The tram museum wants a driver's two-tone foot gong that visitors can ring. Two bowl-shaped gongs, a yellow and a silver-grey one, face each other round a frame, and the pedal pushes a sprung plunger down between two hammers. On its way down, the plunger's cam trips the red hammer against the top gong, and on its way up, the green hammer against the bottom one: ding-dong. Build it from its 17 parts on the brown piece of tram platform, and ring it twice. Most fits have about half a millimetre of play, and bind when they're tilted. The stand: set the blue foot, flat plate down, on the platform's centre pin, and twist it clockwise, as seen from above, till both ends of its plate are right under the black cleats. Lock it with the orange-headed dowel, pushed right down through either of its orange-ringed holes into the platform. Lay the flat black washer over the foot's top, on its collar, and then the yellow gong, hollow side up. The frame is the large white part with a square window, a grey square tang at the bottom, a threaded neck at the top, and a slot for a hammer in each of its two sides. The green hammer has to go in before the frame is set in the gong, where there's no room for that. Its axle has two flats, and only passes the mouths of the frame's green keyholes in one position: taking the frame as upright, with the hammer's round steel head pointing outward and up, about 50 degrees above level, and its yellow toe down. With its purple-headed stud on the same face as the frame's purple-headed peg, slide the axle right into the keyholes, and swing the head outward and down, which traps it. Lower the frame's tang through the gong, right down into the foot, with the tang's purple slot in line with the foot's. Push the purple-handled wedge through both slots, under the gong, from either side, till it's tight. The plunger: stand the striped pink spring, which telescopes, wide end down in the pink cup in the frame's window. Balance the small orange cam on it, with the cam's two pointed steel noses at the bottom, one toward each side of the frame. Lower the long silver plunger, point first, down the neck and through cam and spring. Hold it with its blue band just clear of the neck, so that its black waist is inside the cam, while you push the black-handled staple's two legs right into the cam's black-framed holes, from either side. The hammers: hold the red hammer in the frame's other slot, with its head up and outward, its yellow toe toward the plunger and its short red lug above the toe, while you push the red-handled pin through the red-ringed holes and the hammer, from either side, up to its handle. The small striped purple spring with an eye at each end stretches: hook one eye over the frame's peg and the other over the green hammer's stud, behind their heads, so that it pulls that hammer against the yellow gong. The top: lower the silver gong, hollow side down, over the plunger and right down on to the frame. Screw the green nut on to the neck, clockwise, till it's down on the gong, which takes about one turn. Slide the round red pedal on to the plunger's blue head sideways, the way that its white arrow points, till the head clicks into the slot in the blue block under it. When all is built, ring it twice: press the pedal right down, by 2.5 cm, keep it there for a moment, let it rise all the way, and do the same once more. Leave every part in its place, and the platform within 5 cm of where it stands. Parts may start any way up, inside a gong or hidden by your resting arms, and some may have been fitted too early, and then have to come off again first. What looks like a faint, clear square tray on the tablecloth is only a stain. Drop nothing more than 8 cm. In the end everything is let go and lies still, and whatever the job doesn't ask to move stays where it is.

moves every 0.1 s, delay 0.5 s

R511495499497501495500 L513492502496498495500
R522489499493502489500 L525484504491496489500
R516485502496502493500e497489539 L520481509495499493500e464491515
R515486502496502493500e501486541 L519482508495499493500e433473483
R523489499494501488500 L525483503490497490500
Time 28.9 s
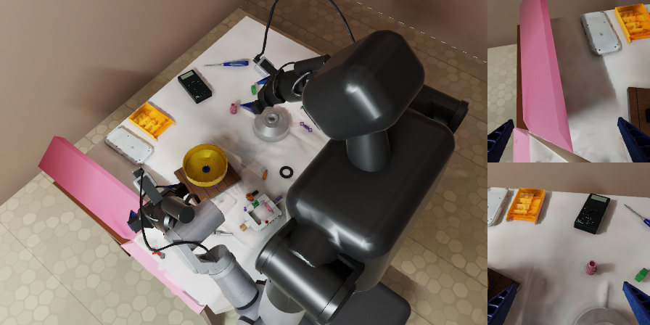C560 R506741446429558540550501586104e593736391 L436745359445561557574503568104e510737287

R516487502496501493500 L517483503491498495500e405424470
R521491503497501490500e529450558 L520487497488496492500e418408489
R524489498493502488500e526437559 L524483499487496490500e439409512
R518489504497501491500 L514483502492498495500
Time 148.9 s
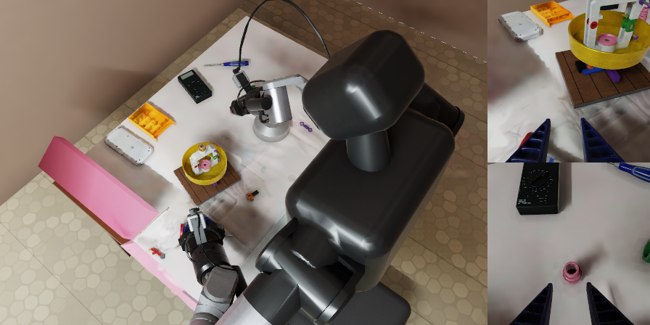C560 R495775464456568559581502559034e588711431 L466769358470540587595500532032e477695247

hold
hold
hold
R497508503
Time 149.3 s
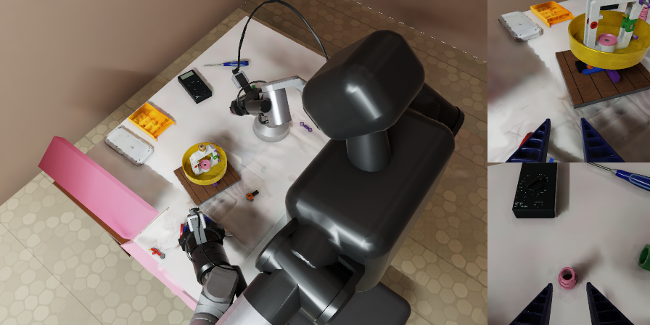C560 R495775465456567560581500559034e587711430 L466769358470540587595500532032e477695247

R494515506
R496517507
R497514507
R498510505
R498507503
R499503501
hold
R500500501500500500466
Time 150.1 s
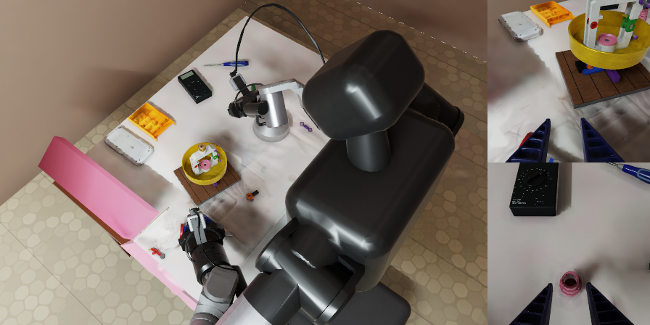C560 R493782468456567560580500559034e585713429 L466769358470540587595500532032e477695247

R500500501500500500466
R500500500500500500480
R500500500500500500484
R500500500500500500484
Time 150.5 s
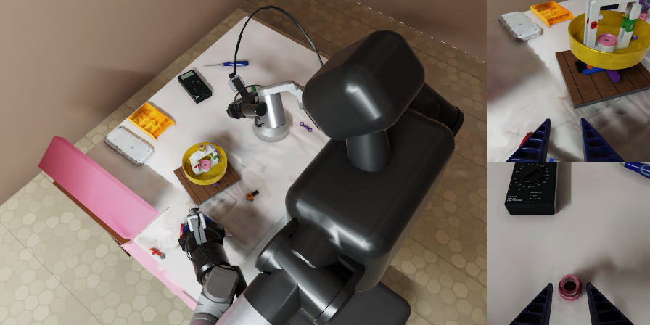C560 R492783468456567560581500559034e584713428 L466769358470540587595500532032e477695247

R500500500500500500484
R500485500
R500471500
R498454500
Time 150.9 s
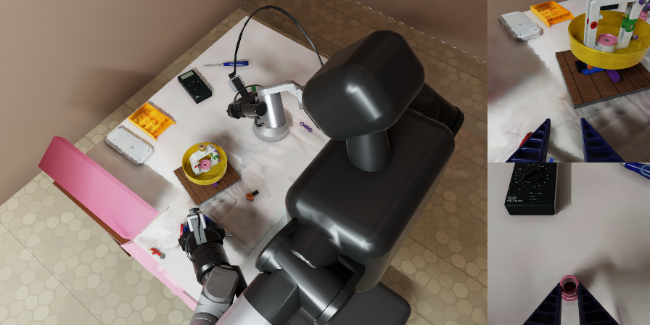C560 R492783469456567560580500559017e584712429 L466769358470540587595500532032e477695247

R498448498
R495449486e498492505
R494454474e492499500
R492462462
R492465459500501501490
R491468456
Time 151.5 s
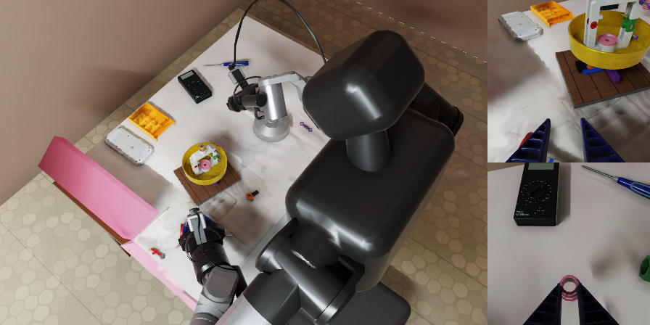C560 R493768468456567560580500559017e585709432 L466769358470540587595500532032e477695247

R491471455
R492477461
R493482465500500501490
R495485469
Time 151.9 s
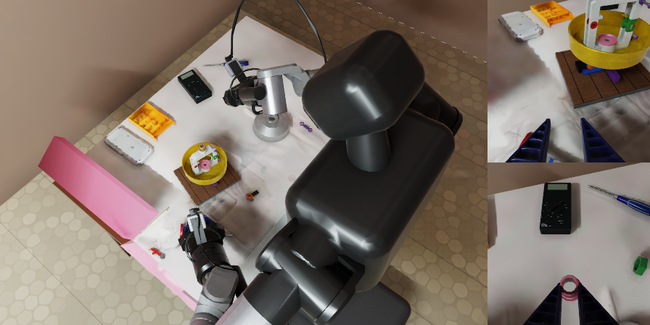C560 R491751455457567561581500558017e580707432 L466769358470540587595500532032e477695247

R495488467
R495490466500501501490
R494487473503500500490e464442505
R494492470
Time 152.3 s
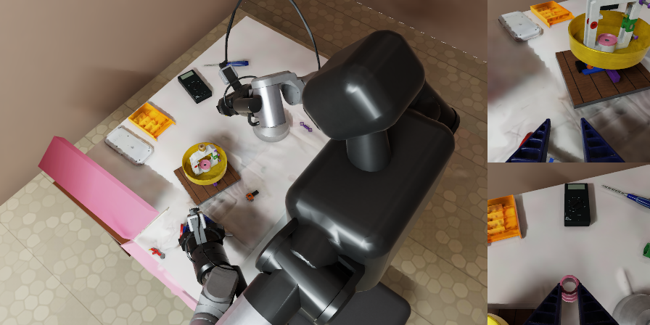C560 R487742438457567561582500558017e568704430 L466769358470540587595500532032e477695247

R494495469
R495498467e470471481
R494500469e471476477
R493503468
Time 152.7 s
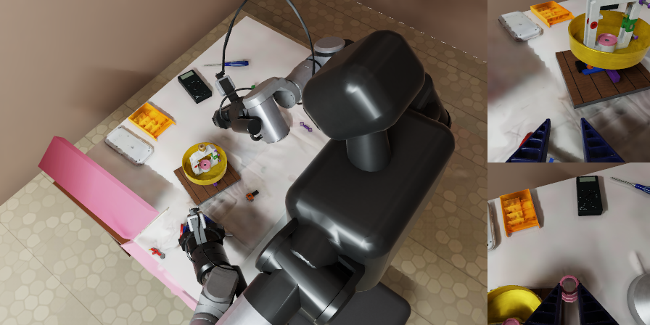C560 R485738424457567560583502556017e556691429 L466769358470540587595500532032e477695247

R494505468501501500490
R494511471e479493471
R492515473
R493517475
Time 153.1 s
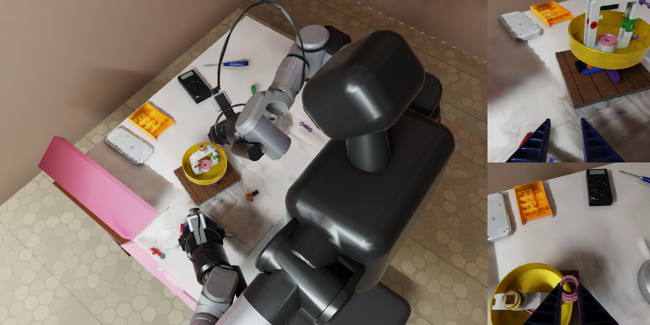C560 R482737410457567561582501557017e543679423 L466769358470540587595500532032e477695247

R493523488
R495528501e496500492
R498527506e496495494
R495519505
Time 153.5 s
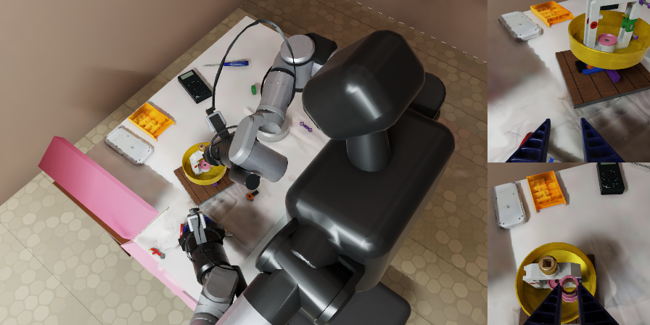C560 R479742396457566562583501556017e534677412 L466769358470540587595500532032e477695247

R498511503
R500510502
R499511502e497494496
R500512503e497493495
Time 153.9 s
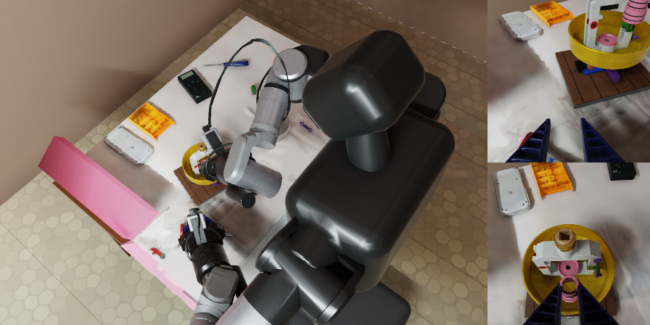C560 R477752394457566561583501556017e531679406 L466769358470540587595500532032e477695247

R497506504
R499506503
R499506502
R500508502
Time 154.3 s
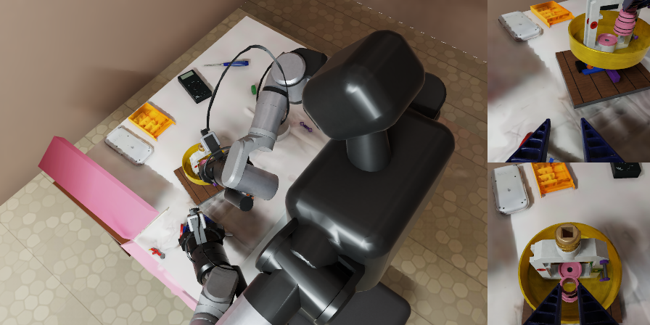C560 R476757395458567561583501556017e530679405 L466769358470540587595500532032e477695247

R500508501
R501507501
R501504501
R501502501
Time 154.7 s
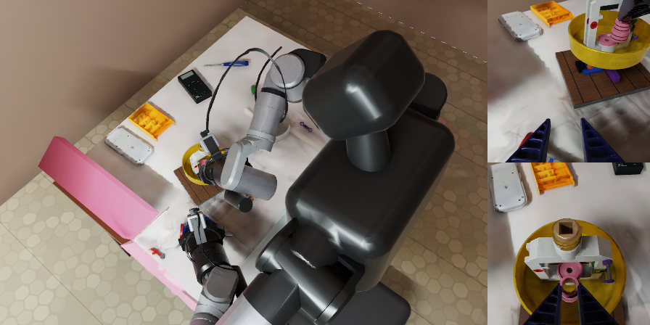C560 R475759396457566562583501556017e530678404 L466769358470540587595500532032e477695247

hold
hold
hold
hold
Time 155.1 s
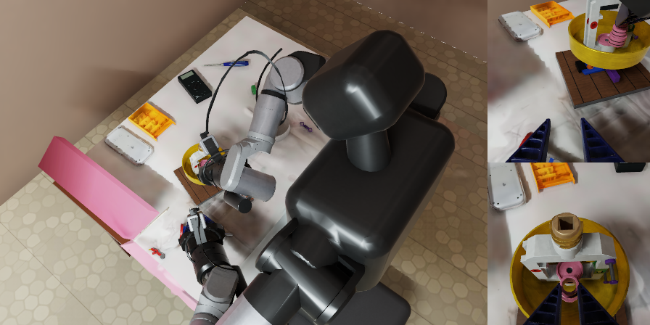C560 R475761396457566562583501556017e530679404 L466769358470540587595500532032e477695247

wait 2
R499500502
R497501504
R497501504
R497501504
R496501505500501500490
R497500505
R497500505
R497500505
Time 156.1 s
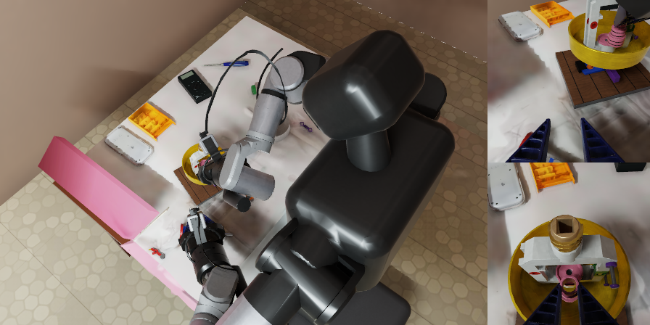C560 R474762397458566562583501556017e530680404 L466769358470540587595500532032e477695247

R497500505
R497500504
R497500505
R497500505
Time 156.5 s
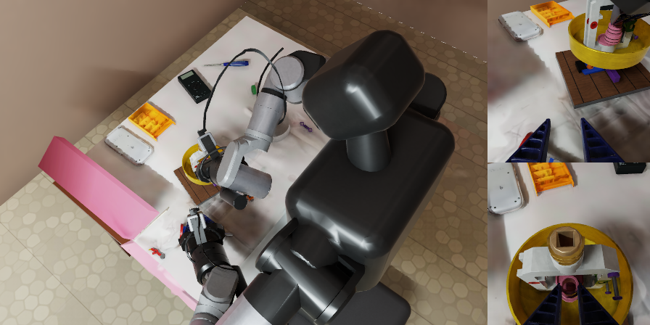C560 R472762399458566562583501555017e530680404 L466769358470540587595500532032e477695247

R498500503
hold
R502500498
R503500496
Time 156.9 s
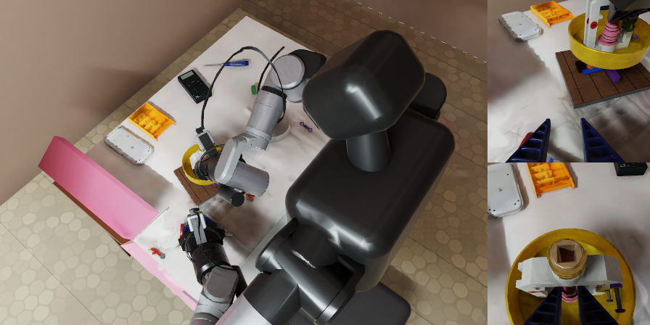C560 R471762401458566562583501555017e531679405 L466769358470540587595500532032e477695247

R504500494
R505500493
R505500493
R504500493
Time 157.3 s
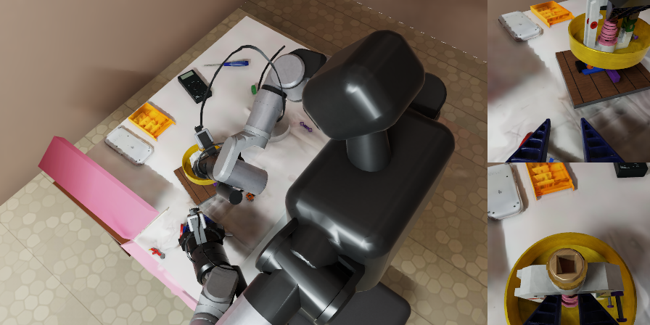C560 R471762402458566562583501555017e531679405 L466769358470540587595500532032e477695247

R504500493
R505499493
R505499493
R503499493
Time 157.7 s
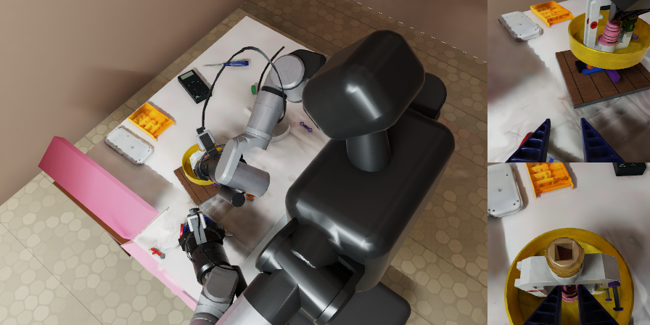C560 R472762400458566562583501555017e531679405 L466769358470540587595500532032e477695247

R500500497
R499501500
R498501501
R497501503
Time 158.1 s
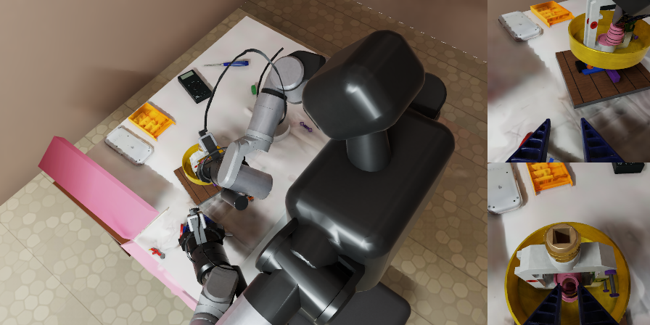C560 R474762398458566562583501555017e530680404 L466769358470540587595500532032e477695247

R497501504
R498502504
R498502503
R498501504
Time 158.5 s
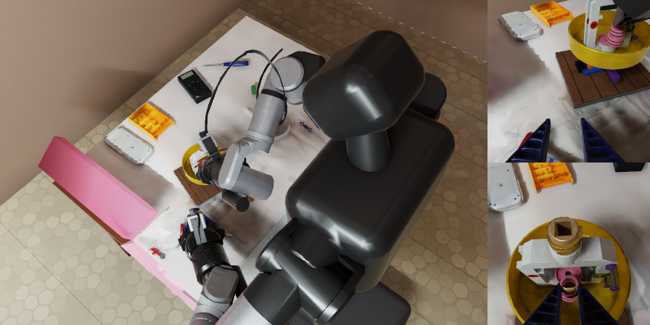C560 R474762398458566562583501555017e530680404 L466769358470540587595500532032e477695247

R498501504
R498502504
R498502503
R500500500
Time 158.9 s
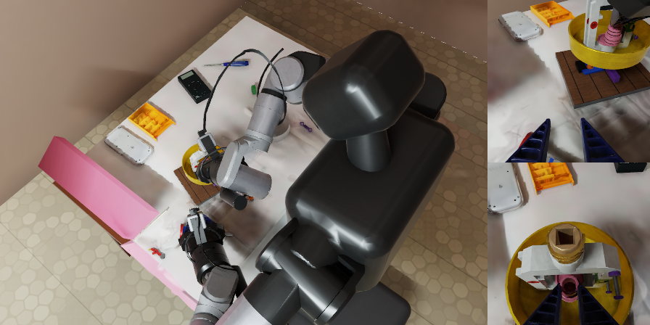C560 R473763399458566562583501555017e530680404 L466769358470540587595500532032e477695247

R500500500
hold
hold
hold
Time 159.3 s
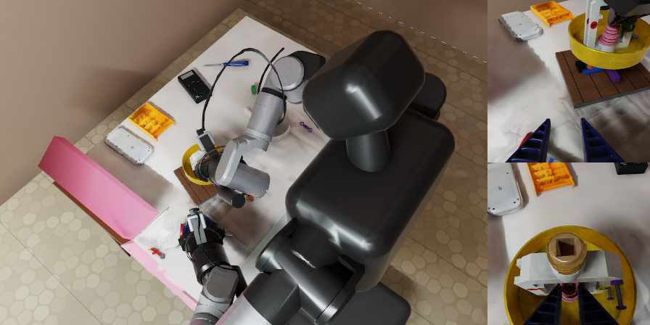C560 R471763400458566562583501555017e531680405 L466769358470540587595500532032e477695247

hold
R500498500
R500497500
R498497502
R496497503
R497498502
R498498500
R499500500
